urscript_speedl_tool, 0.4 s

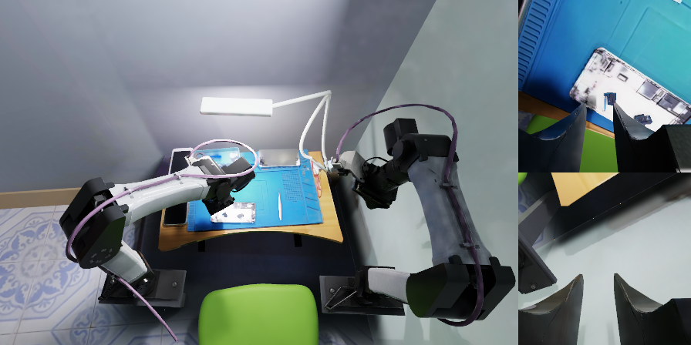R 302 663 299, -24 97 9, 41 1 91, 27. L -120 779 333, -24 90 36, 85 1 53, 24. Camera 845, 1 87 50, 100 -1 0

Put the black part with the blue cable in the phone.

speedl(in_tool([0.000, 0.000, 0.000, 0.00, 0.00, 0.00]), a=5) # right
rq_move(172) # right
speedl(in_tool([0.069, -0.106, -0.009, -0.11, -0.20, 0.37]), a=5) # left
rq_move(183) # left
